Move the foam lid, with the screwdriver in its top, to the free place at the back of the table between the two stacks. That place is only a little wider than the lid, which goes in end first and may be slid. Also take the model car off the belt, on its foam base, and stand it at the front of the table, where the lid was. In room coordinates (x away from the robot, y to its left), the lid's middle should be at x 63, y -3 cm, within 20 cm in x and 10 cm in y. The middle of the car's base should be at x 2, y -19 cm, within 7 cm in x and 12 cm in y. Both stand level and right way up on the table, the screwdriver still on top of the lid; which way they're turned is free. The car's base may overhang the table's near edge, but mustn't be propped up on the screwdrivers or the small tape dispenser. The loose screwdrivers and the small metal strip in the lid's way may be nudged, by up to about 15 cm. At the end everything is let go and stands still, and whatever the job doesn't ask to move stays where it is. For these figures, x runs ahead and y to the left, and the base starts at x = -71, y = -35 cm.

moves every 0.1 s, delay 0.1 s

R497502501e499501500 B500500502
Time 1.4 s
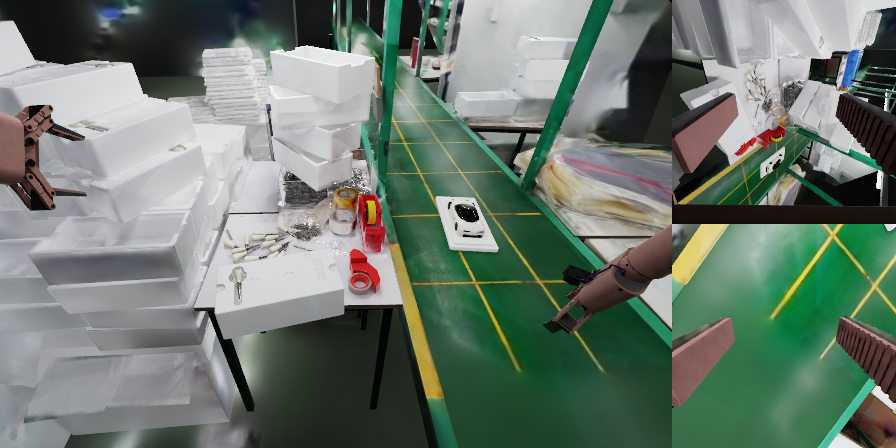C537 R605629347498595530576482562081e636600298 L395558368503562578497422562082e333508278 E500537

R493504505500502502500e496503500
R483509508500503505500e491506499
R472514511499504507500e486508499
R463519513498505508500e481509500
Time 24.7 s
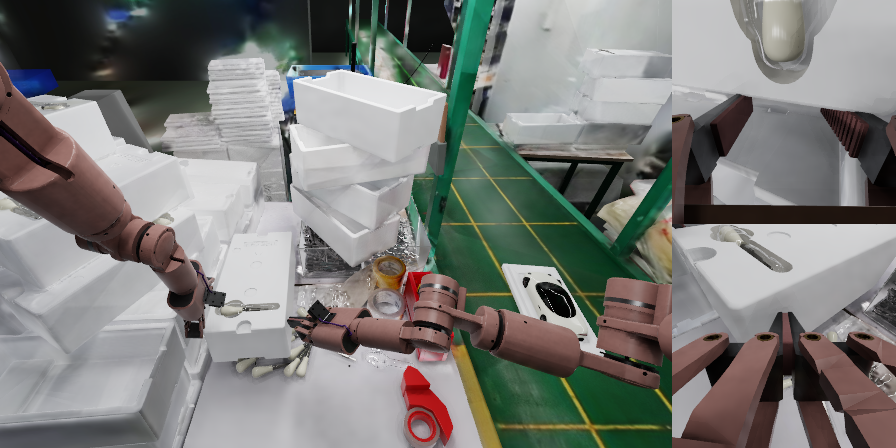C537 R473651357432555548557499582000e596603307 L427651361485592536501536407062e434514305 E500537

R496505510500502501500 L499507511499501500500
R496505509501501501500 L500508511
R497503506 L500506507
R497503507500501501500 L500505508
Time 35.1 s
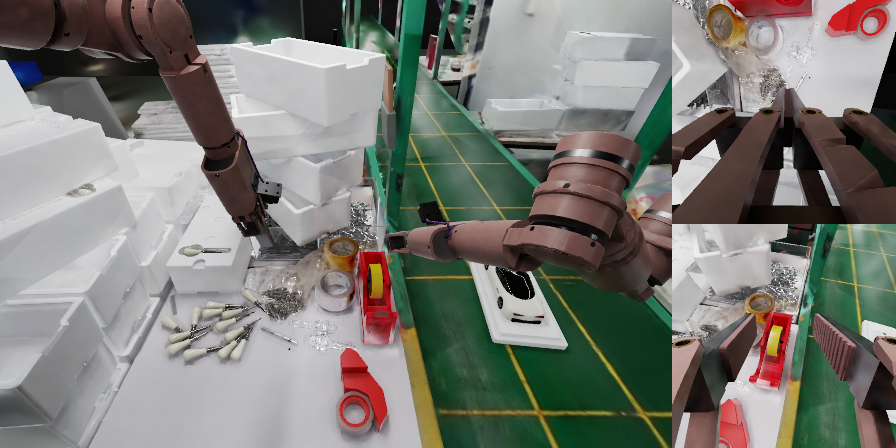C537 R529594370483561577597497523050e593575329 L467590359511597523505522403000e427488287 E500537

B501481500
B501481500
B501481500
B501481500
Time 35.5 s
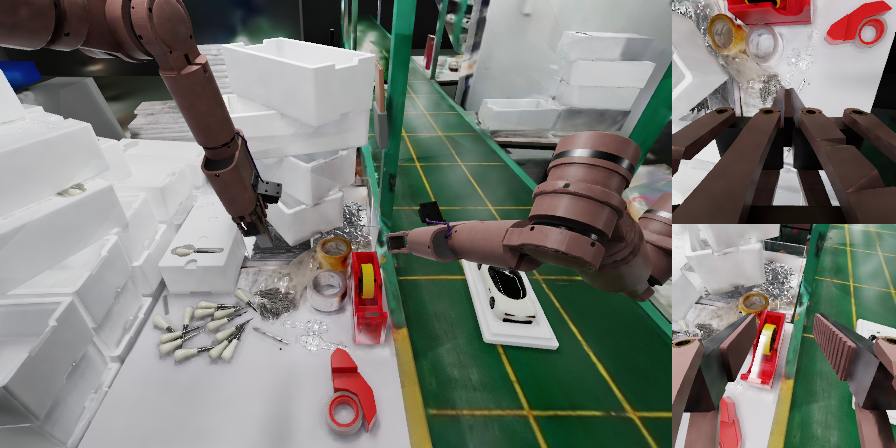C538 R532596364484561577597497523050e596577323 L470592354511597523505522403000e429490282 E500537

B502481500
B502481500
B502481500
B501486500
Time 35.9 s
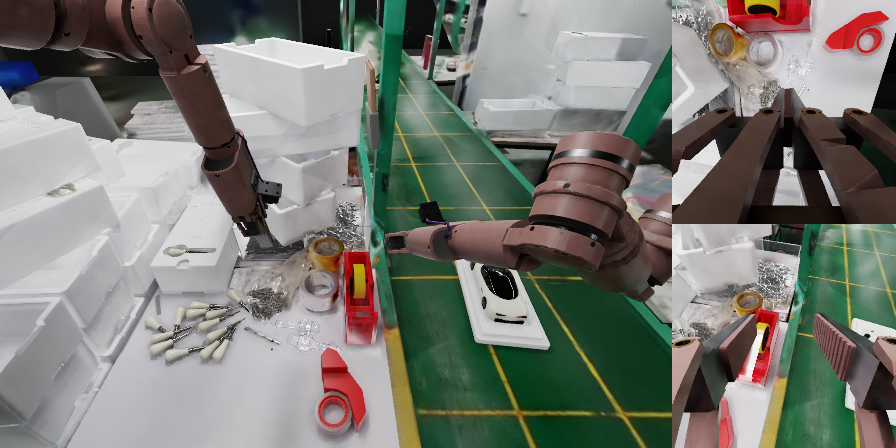C536 R531595368482561577597497525050e596575327 L470590357511597523506522403000e430489284 E500537

B501491500
hold
hold
hold
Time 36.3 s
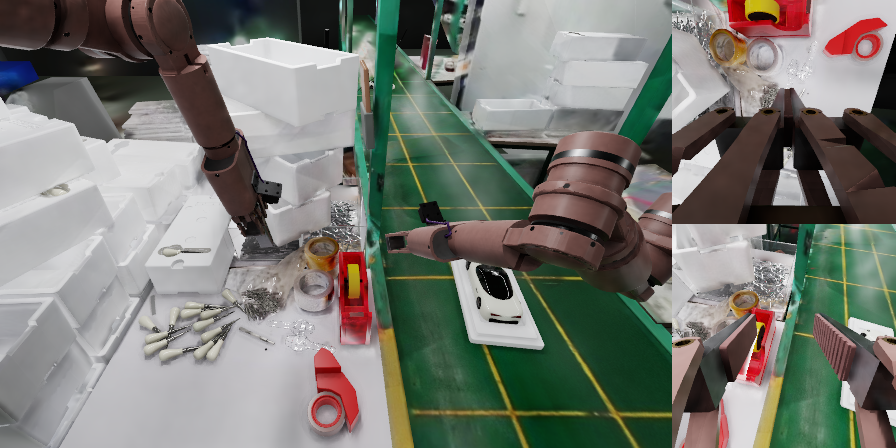C537 R531594367484561577597497523050e595574325 L469589356511597523505522403000e429488284 E500537

hold
R500501501e500499500
R499506506498500499500e503499501
R500513511497499497500e506498501
R501520516496498495500e511497502
R504527521494498494500e514496502
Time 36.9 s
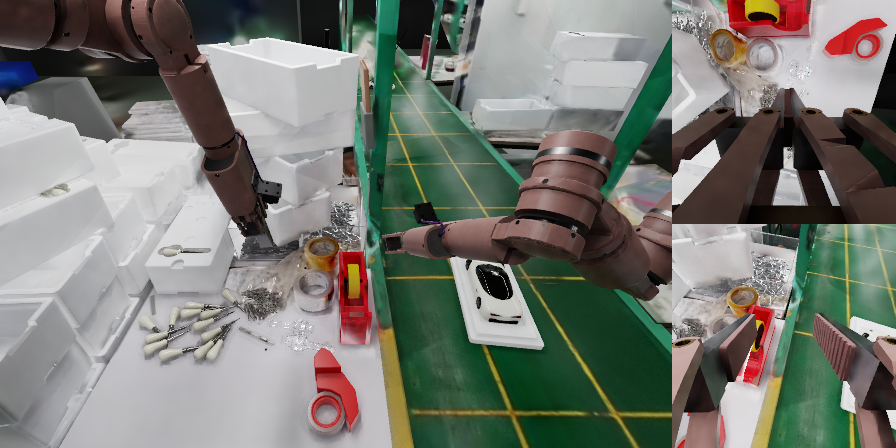C537 R530598370484564575597495524050e597574325 L469589356511597523505522403000e429488284 E500537

R508534525493499495500e516496502
R512538529492500495500e519495502
R519542533492502496500e520494501
R526543536492503498500e522494501
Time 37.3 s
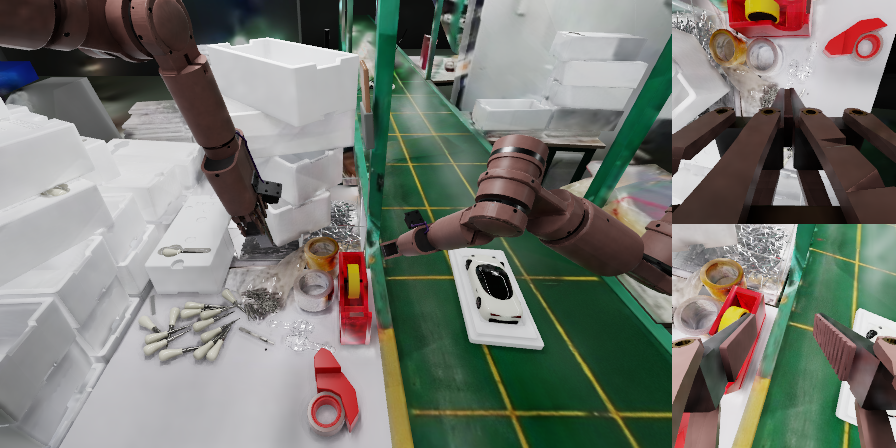C537 R534615381488573567596491527050e605572326 L469589356511597523505522403000e429488284 E500537

R535543539492504499500e523493500
R543542541493507500500e523492499
R551538542495509501500e522492499
R557532544497510502500e523492498
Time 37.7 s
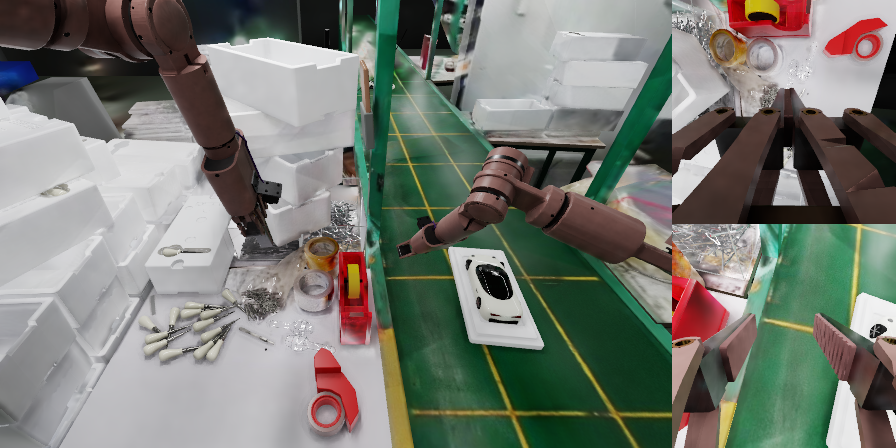C537 R549634399493580559598493521050e615570325 L469589356511597523505522403000e429488284 E500537

R564527544499511503500e522492497
R569520542501511503500e522492496
R571513539502511502500e519492496
R569507535503512502500e516493496
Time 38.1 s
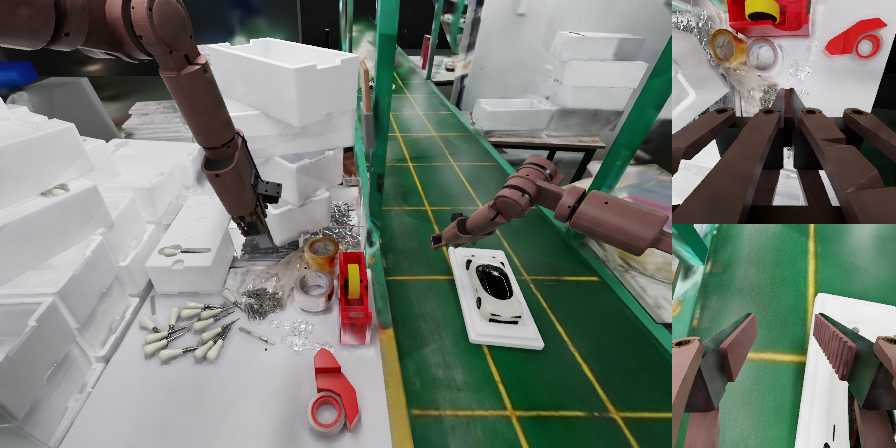C537 R576644418498581559600498505050e624567324 L469589356511597523505522403000e429488284 E500537

R563503529504511501500e514494496
R554500522504508500500e512495497
R541498516504506500500e510496497
R524498509502504500500e506497498
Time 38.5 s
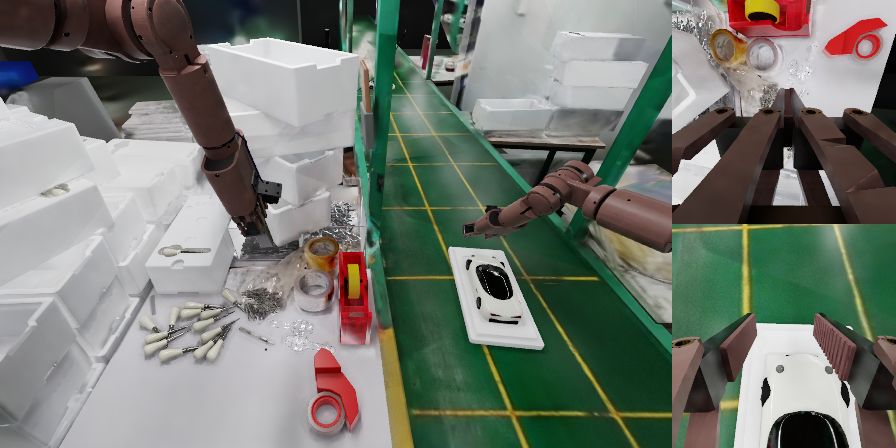C537 R602646430506577564600500491050e630564323 L469589356511597523505522403000e429488284 E500537

R508499503e502498499
hold
hold
hold
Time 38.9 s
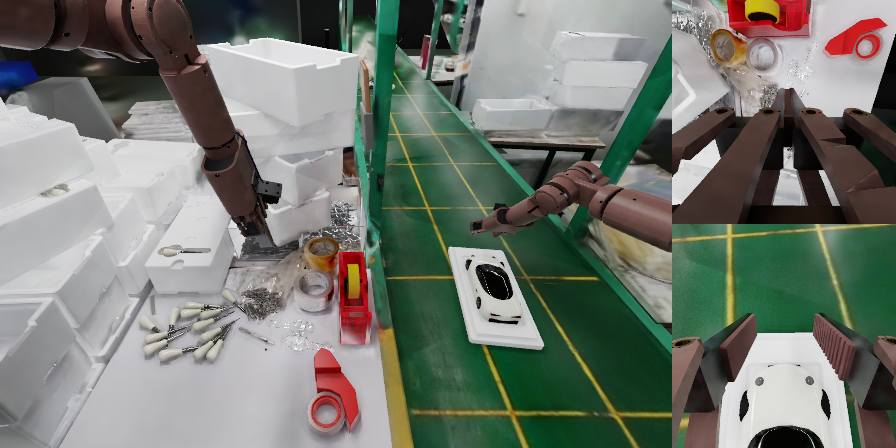C537 R606645432508576564599500488050e630564323 L469589356511597523505522403000e429488284 E500537

hold
R500505499
R500511498
R499513497
R499514498
R499514498
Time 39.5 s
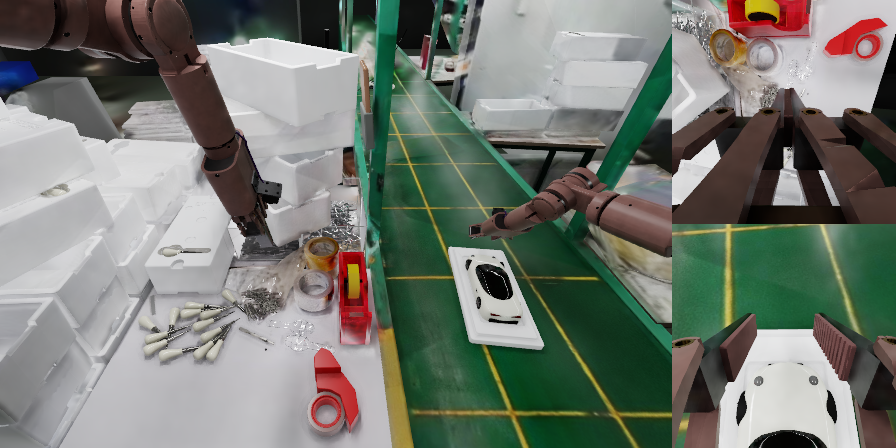C537 R606649431507576565599500488050e630566322 L469589356511597523505522403000e429488284 E500537

R500513497
R499513498
R500512498
R499510494
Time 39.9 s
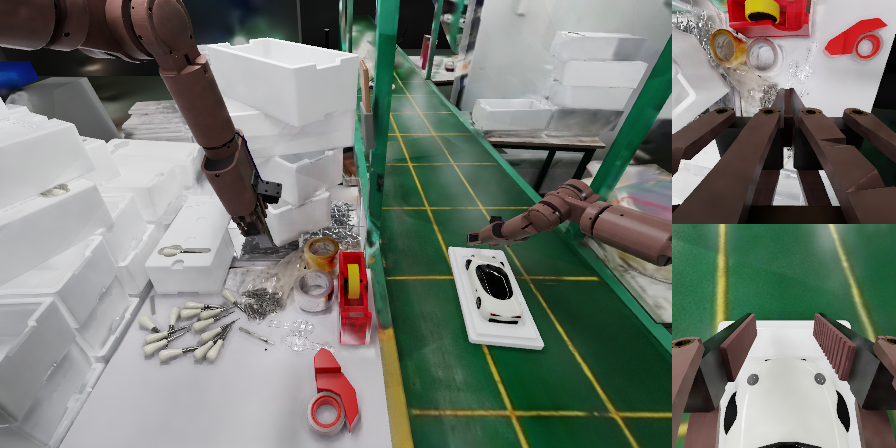C537 R606655431507576565599500488050e629569322 L469589356511597523505522403000e429488284 E500537

R499509490
R499505493
R499501492
R498500488498500501500
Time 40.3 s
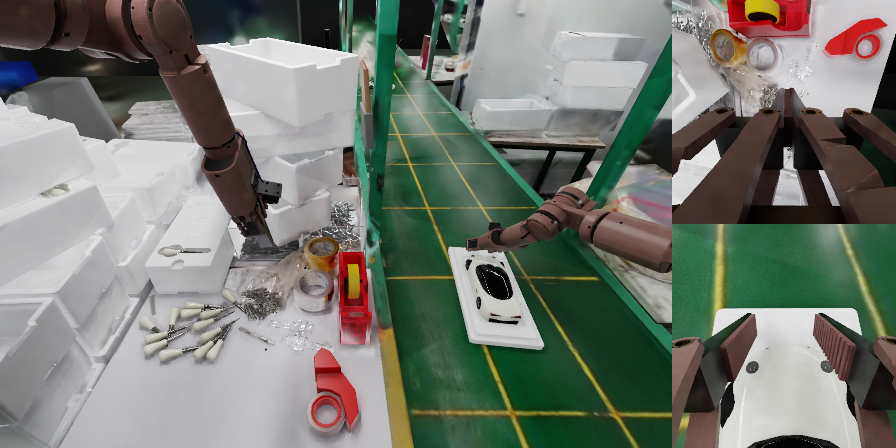C537 R605658428507576565599501488050e630570321 L469589356511597523505522403000e429488284 E500537

R499500486
R500500486498501500500
R499500486497501500500
R498499487
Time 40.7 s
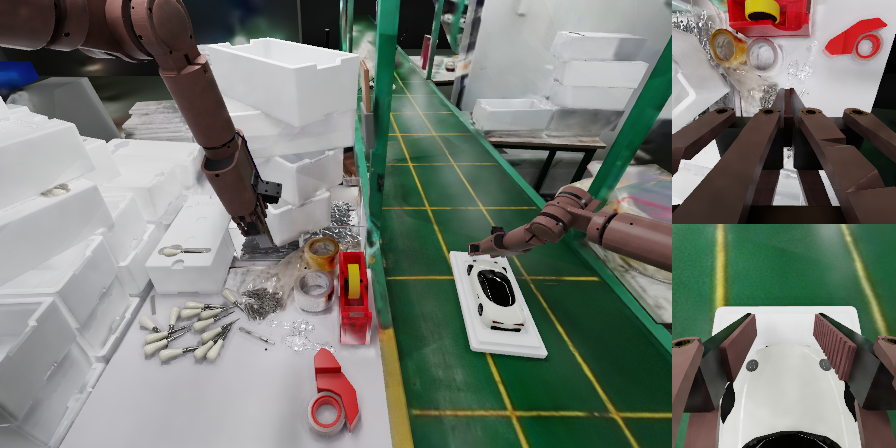C537 R604658422507578562599501488050e634568320 L469589356511597523505522403000e429488284 E500537

R499500487498501500500
R499500490
R498500490498501501500
R498500487497501501500
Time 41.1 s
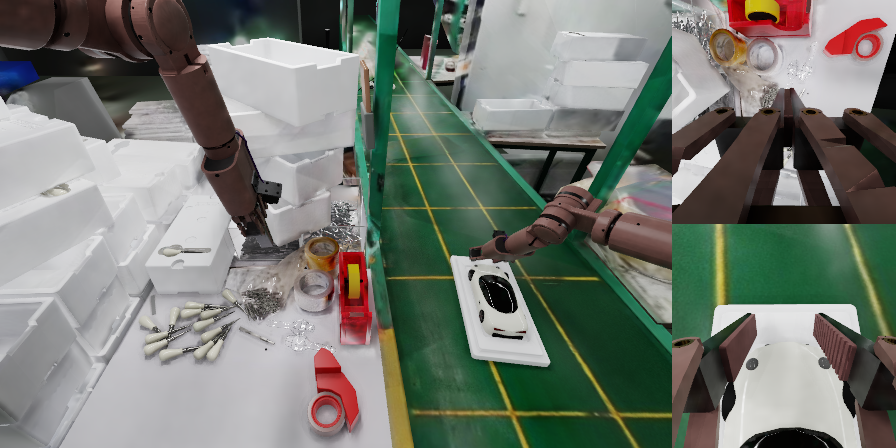C537 R604658417508580560599500487050e636567320 L469589356511597523505522403000e429488284 E500537

R499500486
R498500486498501500500
R498500486497501500500
R498499487
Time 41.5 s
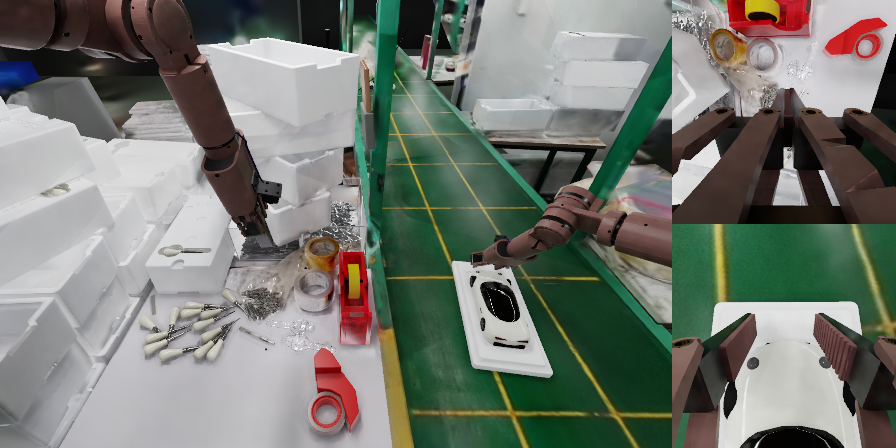C537 R603658411508582557599500486050e638566319 L469589356511597523505522403000e429488284 E500537

R498499487498501501500
R498500490
R498500490498501500500
R498500487497501500500
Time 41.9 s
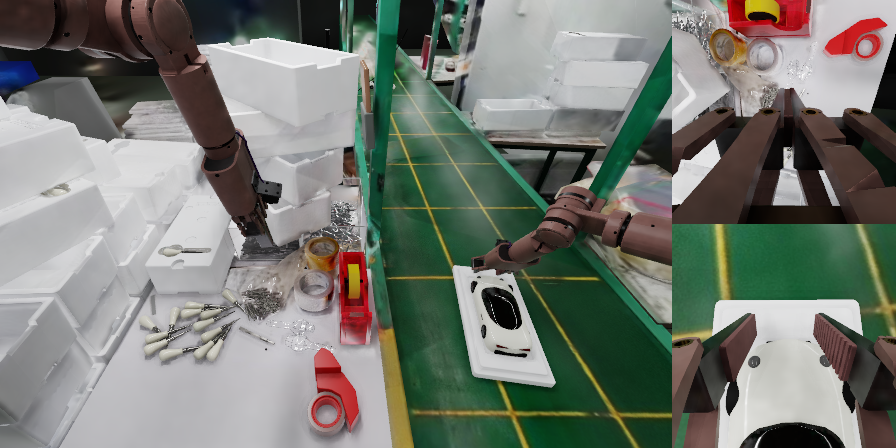C537 R602658406508584554599500485050e639565318 L469589356511597523505522403000e429488284 E500537

R498500487
R498500487498501501500
R498500486
R498499486498501500500
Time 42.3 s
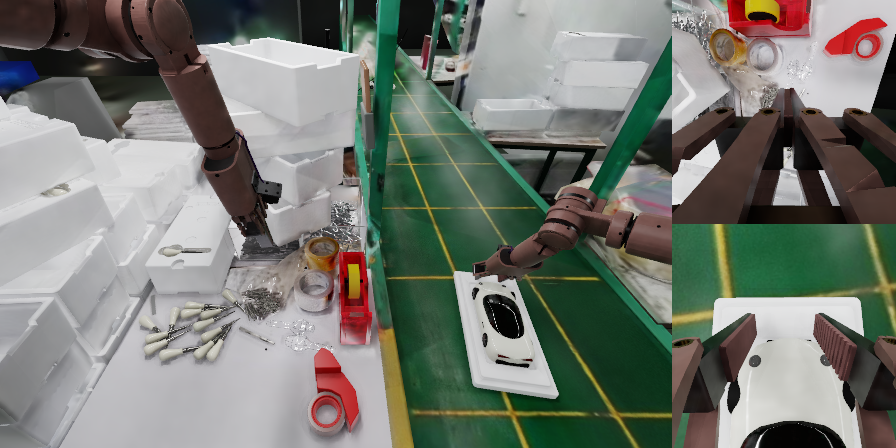C537 R601659400508585551599501484050e641564318 L469589356511597523505522403000e429488284 E500537

R498500486497501500500
R498500491
R498499491498501501500
R498500487
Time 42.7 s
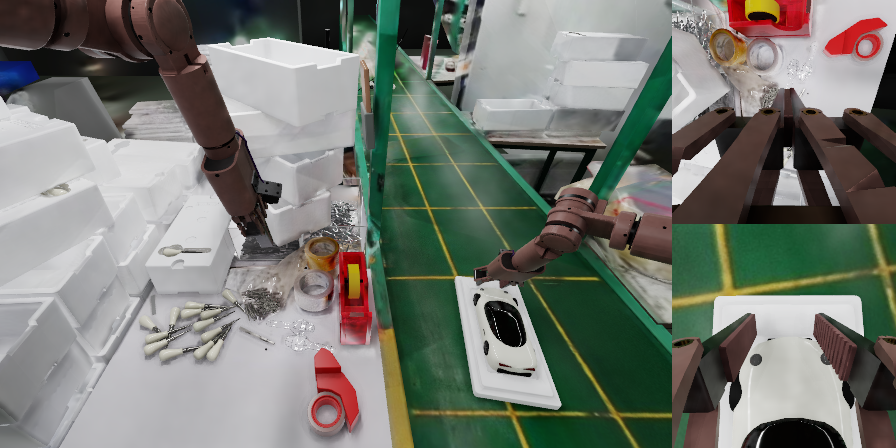C537 R600659394508587548598500483051e642563317 L469589356511597523505522403000e429488284 E500537

R497500486498501501500
R497500486497501501500
R497500487
R497499487498501500500
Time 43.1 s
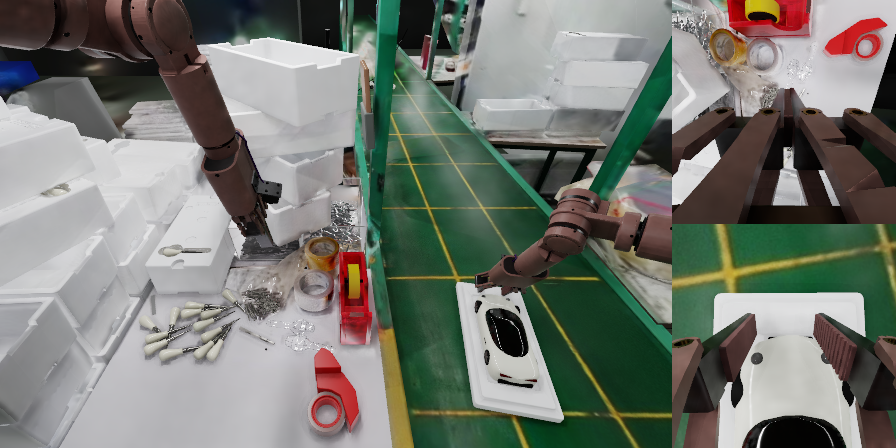C537 R599659389508589545598501481051e643562317 L469589356511597523505522403000e429488284 E500537

R498499487497501500500
R498500490
R498500490498501501500
R497500488
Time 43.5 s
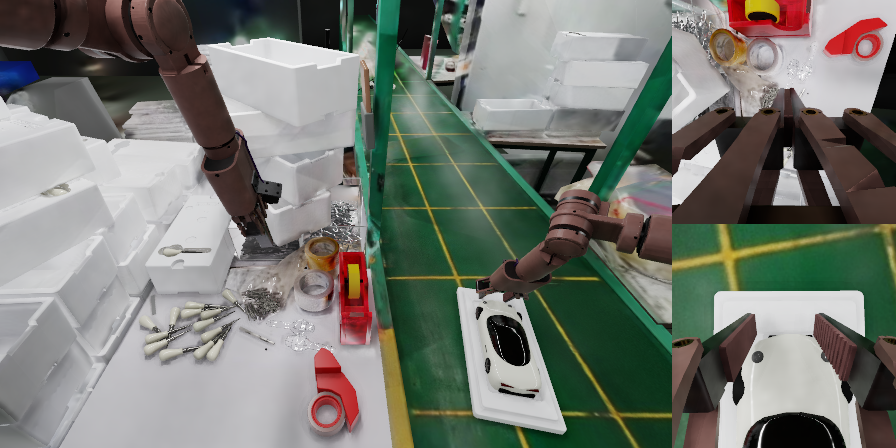C537 R598659383508590542598501480051e643561317 L469589356511597523505522403000e429488284 E500537

R497500487498501500500
R497500486497501500500
R497499487
R497499487498501501500
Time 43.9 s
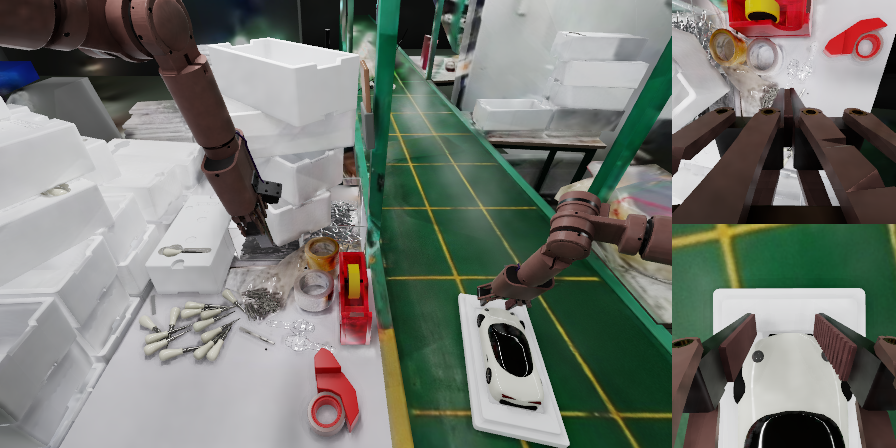C537 R596659378508592539598500479051e644561317 L469589356511597523505522403000e429488284 E500537

R497500486497501501500
R498500490
R497500490499500501500
R497500487498501501500
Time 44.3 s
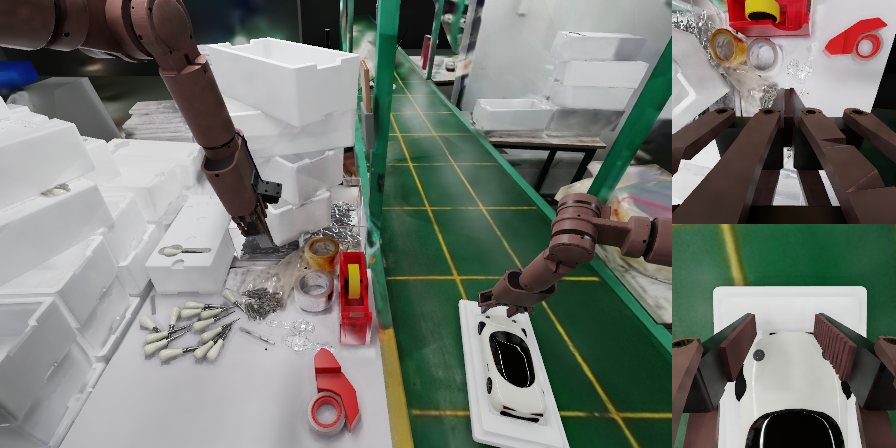C537 R595659372507593536598501478051e644560316 L469589356511597523505522403000e429488284 E500537

R497500487497501500500
R496500487497501500500
R496499486
R496500486498501501500
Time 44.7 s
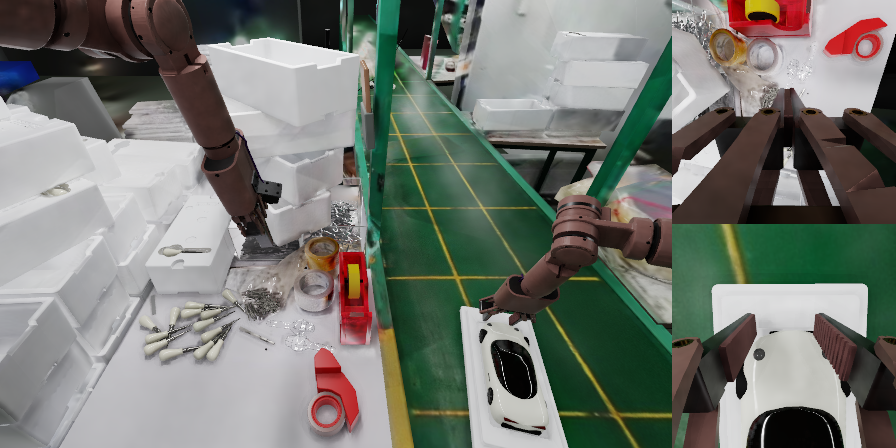C537 R594659366508594532597500477051e644560316 L469589356511597523505522403000e429488284 E500537

R497500487497501501500
R498499491
R498500490498500501500
R497500487
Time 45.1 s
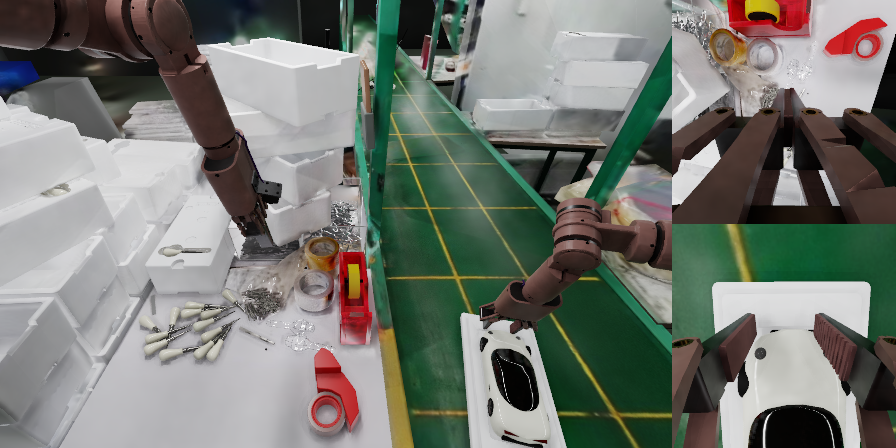C537 R592659361507595529597501476051e645560316 L469589356511597523505522403000e429488284 E500537

R497499487498501500500
R496500487497501500500
R496500487498501501500
R496500487498501501500
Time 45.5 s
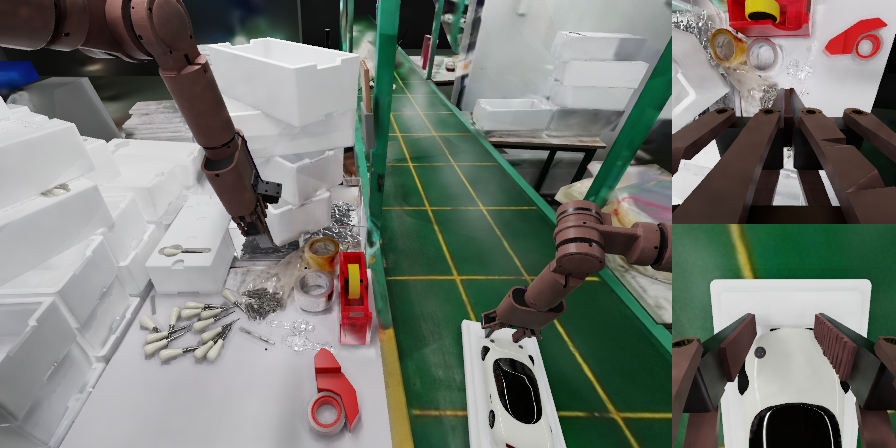C537 R591660356506596526597500475051e645560316 L469589356511597523505522403000e429488284 E500537

R496500487498501501500
R497500490
R497499490498501500500
R496499487497501500500
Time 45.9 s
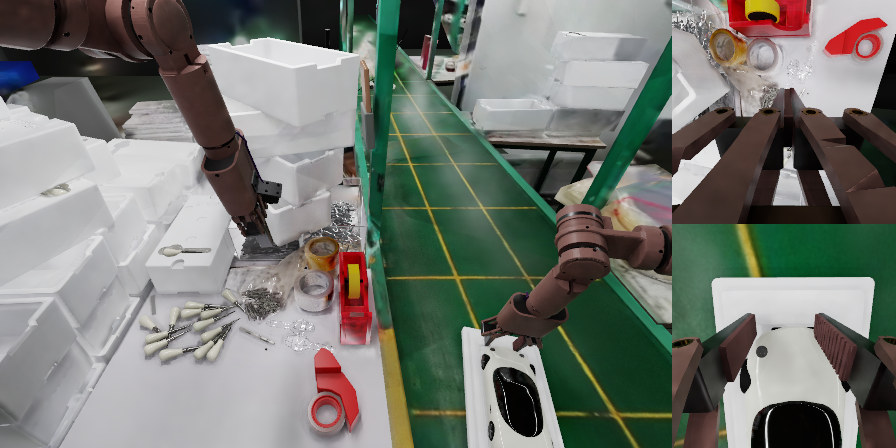C537 R590660350506597523596501474051e645560316 L469589356511597523505522403000e429488284 E500537

R496500487498501501500
R496500487498501501500
R496500487498501501500
R497500487498501501500
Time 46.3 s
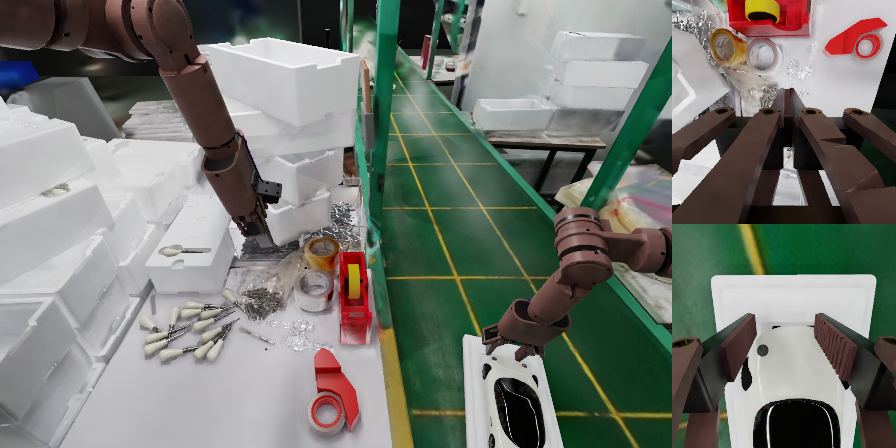C537 R588660345505598520596501472051e644560316 L469589356511597523505522403000e429488284 E500537

R496500487497500500500
R497500490
R505484498500493501500
R513468503500485501500
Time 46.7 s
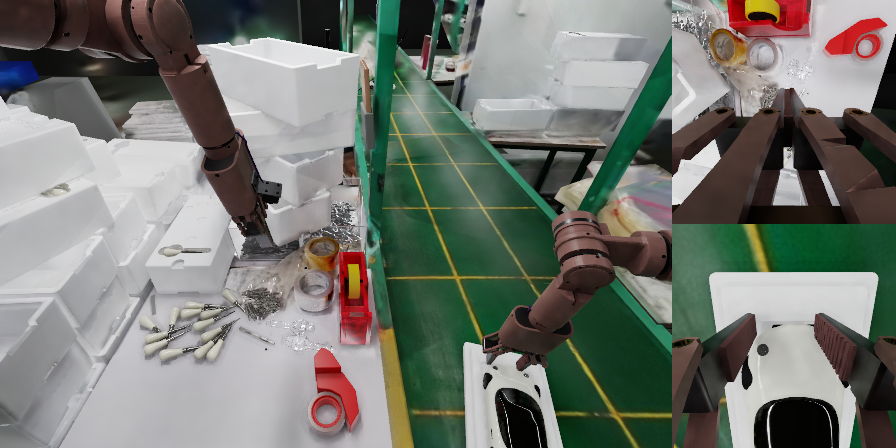C537 R587659340504599516597500475051e645560316 L469589356511597523505522403000e429488284 E500537

R515475499501483500531
R511487493501483500531
R511490489500483500520
R510490489500483500505
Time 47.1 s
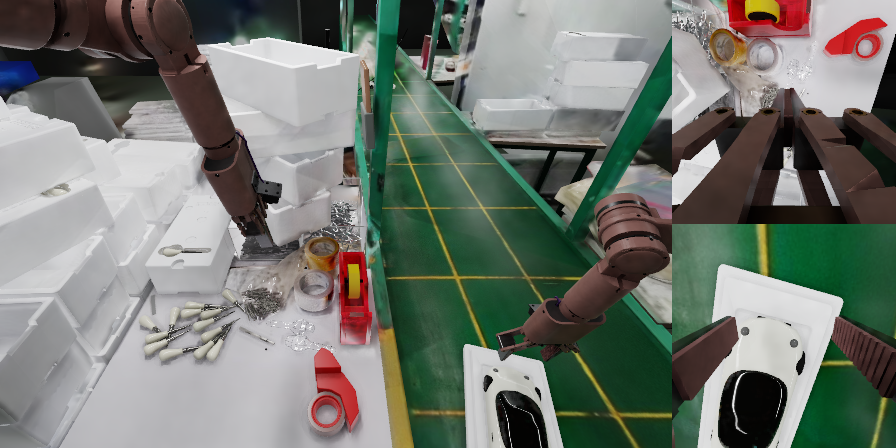C537 R592650338499599517600501502079e654552310 L469589356511597523505522403000e429488284 E500537

R510490489501483500500
R509490489501483500500
R509490489500483500500
R508490488500482500500
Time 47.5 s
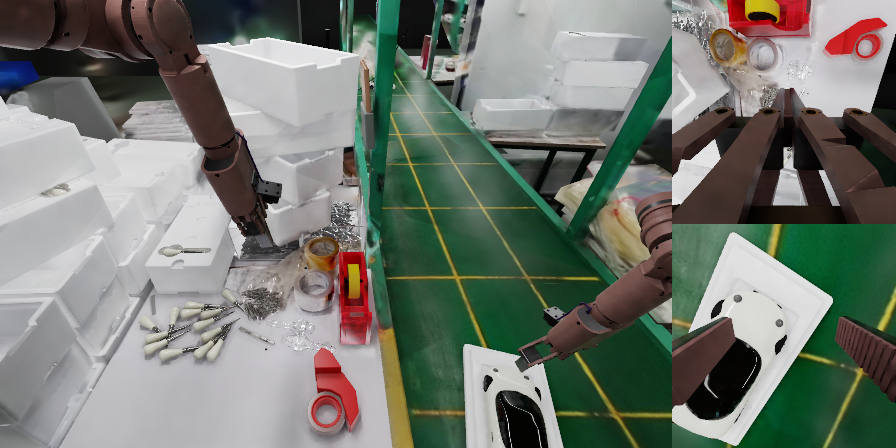C537 R595646333494598517596501530081e661546303 L469589356511597523505522403000e429488284 E500537

R507490488501483500500
R507490488501483501500
R507490488500482500500
R506490488500483500500
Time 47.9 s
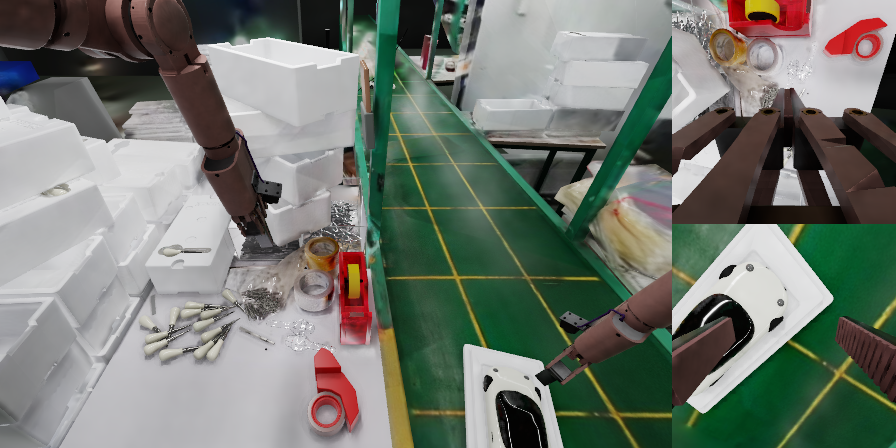C537 R598642327488598515583502556081e667542294 L469589356511597523505522403000e429488284 E500537

R505490487501483501500
R506490486501483500500
R505490486500483500500
R504490487500483500500
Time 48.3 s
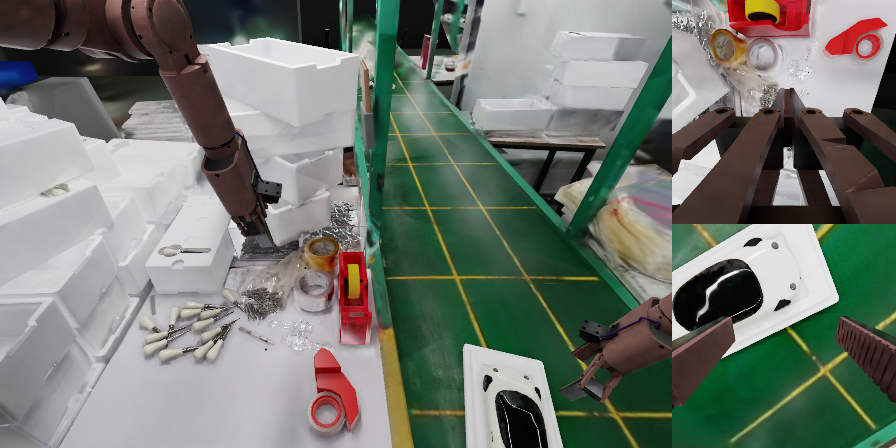C537 R600638321484598511564501577081e671538286 L469589356511597523505522403000e429488284 E500537

R504490486501483500500
R503489486501482500500
R502489486500483500500
R502490485500483501500
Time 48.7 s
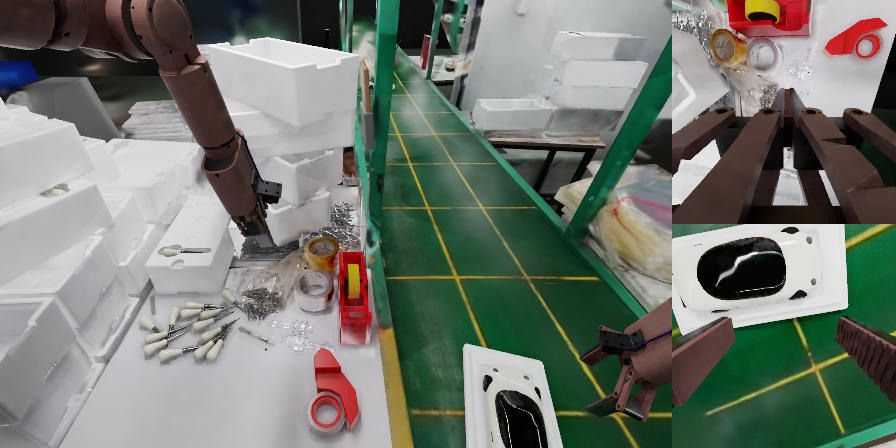C537 R601633314481598507540501592081e673535280 L469589356511597523505522403000e429488284 E500537

R502494492500491500500
R501498499
hold
hold
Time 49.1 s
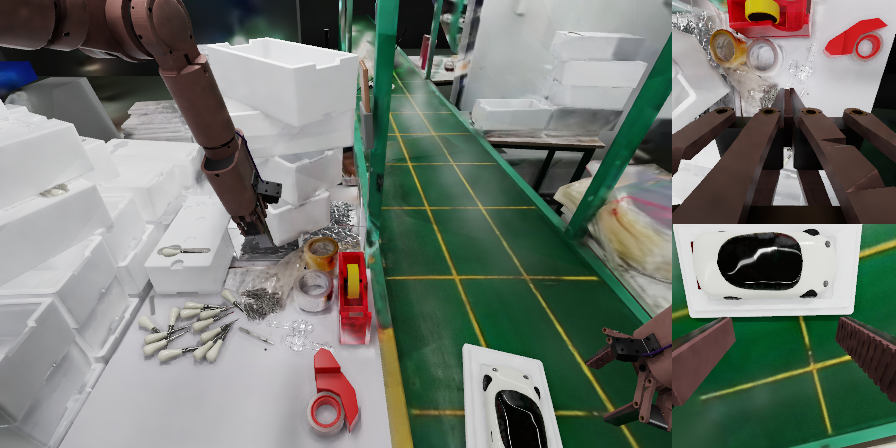C537 R601631311480598504529502596081e674534277 L469589356511597523505522403000e429488285 E500537

hold
L502505502501501501500e502502502
L510519506502503502500e508510510
L521539509502505503500e516522519
L534557506502508503500e522533526
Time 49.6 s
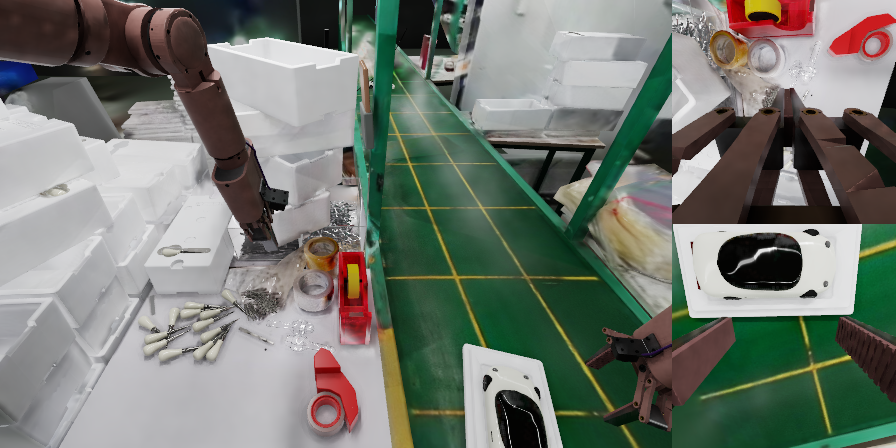C537 R601631311480598504529502596081e674535277 L472595359509596525502525403000e431492288 E500537

L548571497502510501500e524543529
L561580484501512498500e525551528
L572583467498513493500e525557524
L579579450496511489500e522560518
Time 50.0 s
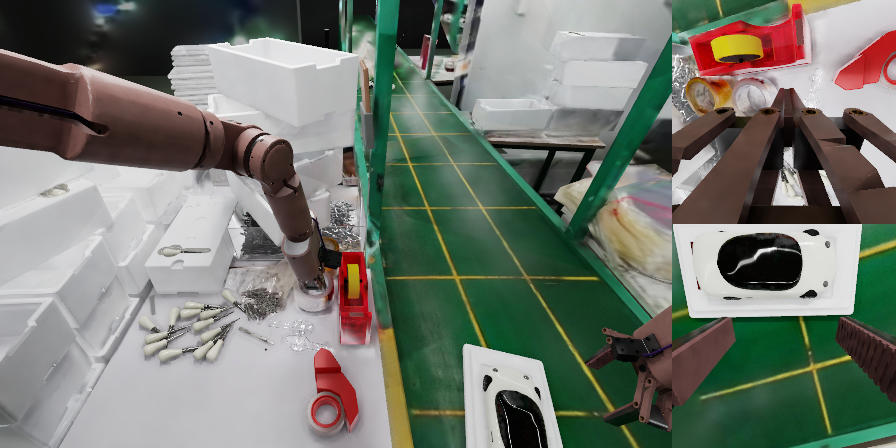C537 R601631311480598504529502596081e674535277 L496626356515595527487529405000e441511299 E500537

L579568437494509487500e519559512
L574553431492508485500e515553506
L562537436492504486500e511544501
L545523448493502489500e508533499
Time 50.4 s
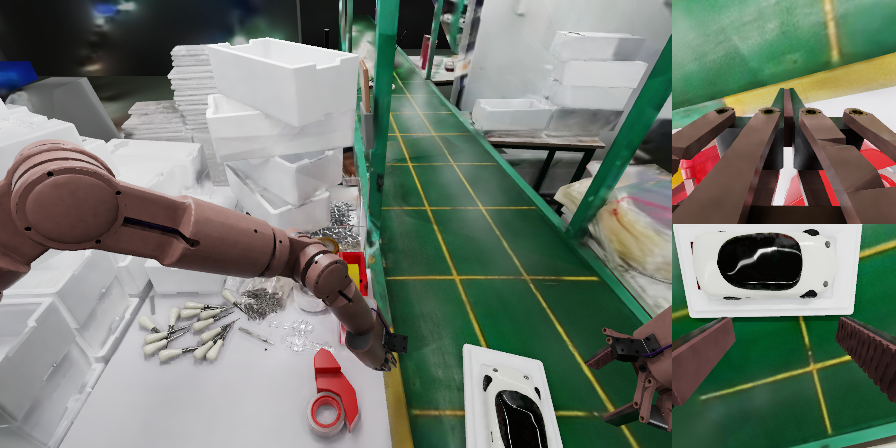C537 R601631311480598504529502596081e674535277 L530652332538591516481525405000e449534304 E500537

L526511468495501493500e504519499
L509504488e502507499
L501501498
hold
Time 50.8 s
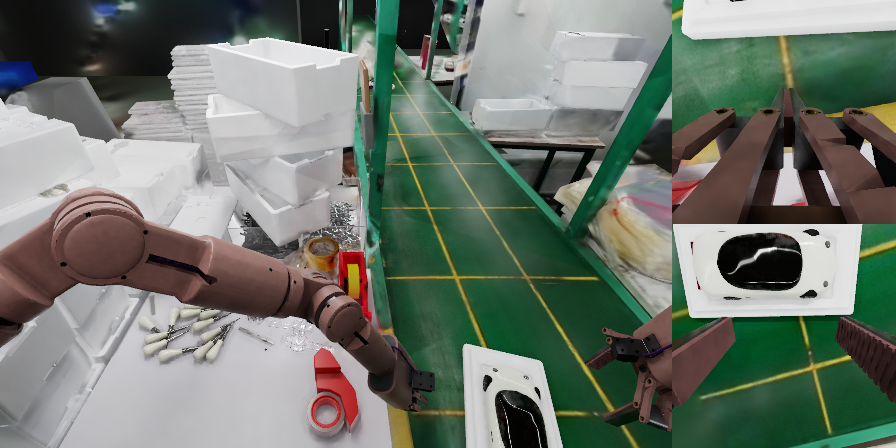C537 R601631311480598504529502596081e674535277 L540657320546588510482520404000e451542303 E500537

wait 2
R501505498
R501511497 L501500500
R502513495 L501501500
R502513495
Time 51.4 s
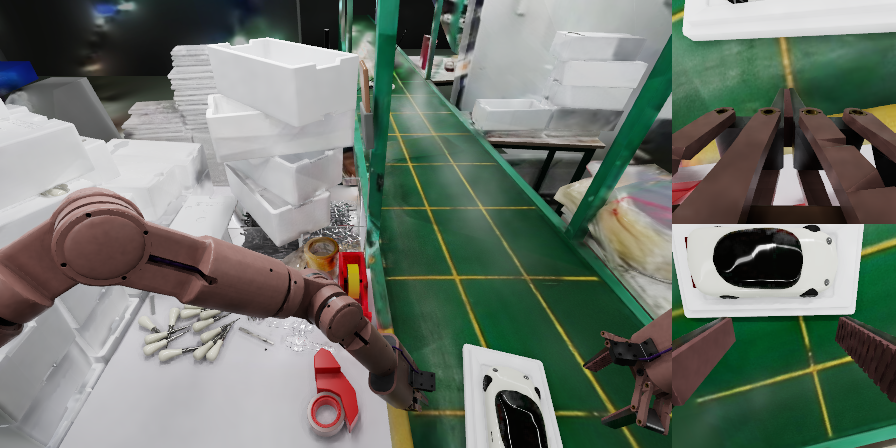C537 R602634311480598505529501596081e674535277 L540657320546588510482521404000e451542303 E500537

R502512495500499500500 L500501500
R502512495 L500502500
R502512496
R502512495 L500501499
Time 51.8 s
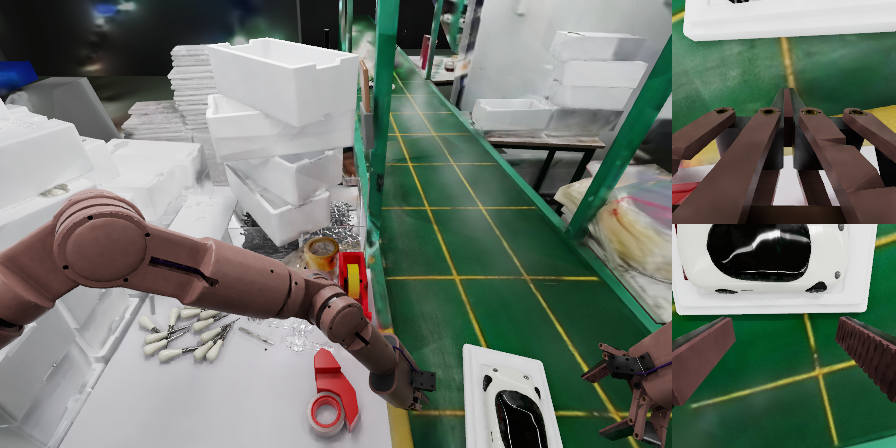C537 R603640309480598505528501596081e674535277 L540657320546588510482521404000e451543303 E500537

R502513495
R502513495 L500501500
R502513495 L500501500
R501512495 L500501499
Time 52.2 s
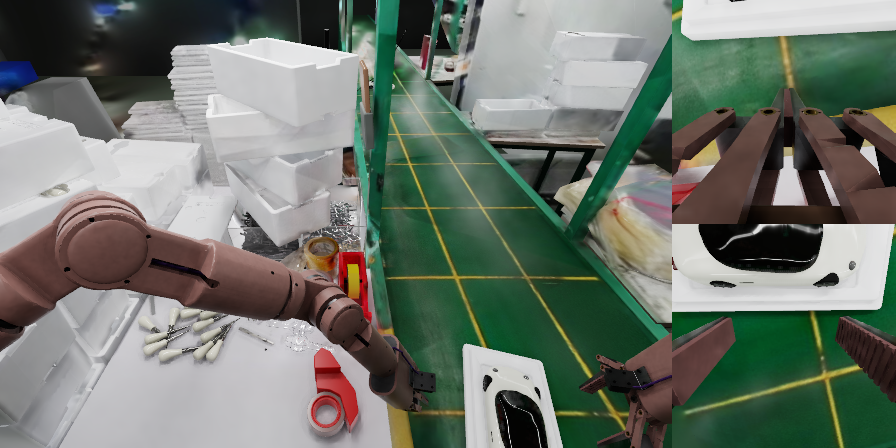C537 R603645307480598505528501596081e674536278 L540658320546588510482521404000e451543303 E500537

R501512495 L500501500
R502512495 L500502500
R502512495
R502513495500499500500 L500501499
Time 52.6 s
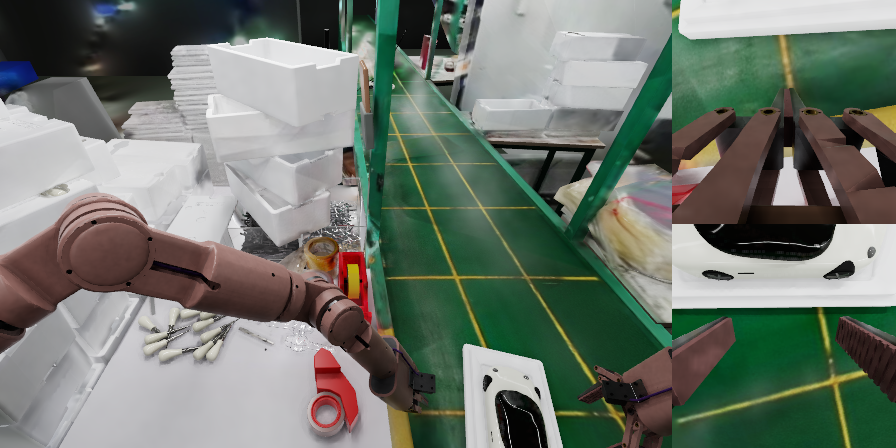C537 R604651305480598505528501596081e674537279 L540659320546588510482521404000e451544303 E500537

R502513495 L501501500
R502512495 L500501500
R500512497 L500501500
R499513499 L500501500
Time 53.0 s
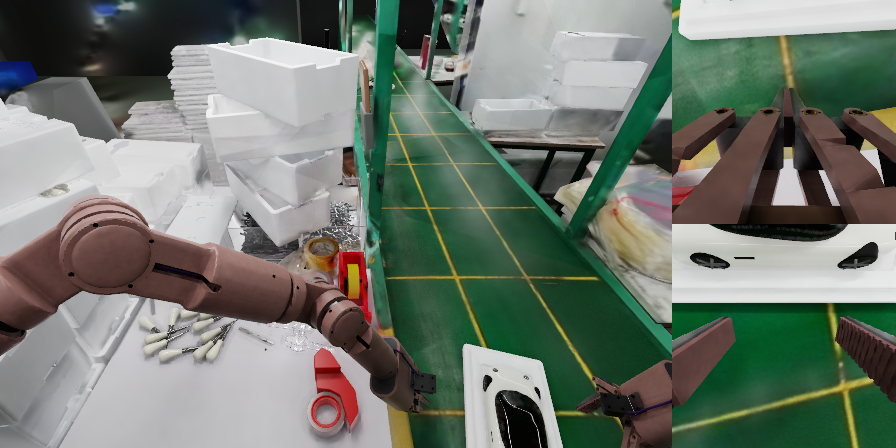C537 R605657304480598505527500596081e673539281 L541659320546588510482521404000e451544303 E500537

R499514500 L500501499
R499513500
R499513499 L500501500e498505503
R499513499 Le498505503
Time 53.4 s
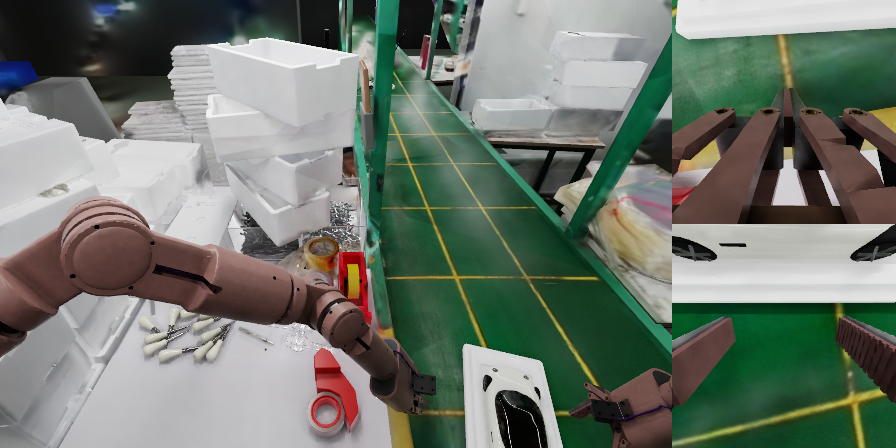C537 R604663304480598505527500596081e672542285 L540660320546588511481521404000e451545303 E500537

R499513499 L500501499
R499513499 L500501499
R499508499
R496506501 L500502500
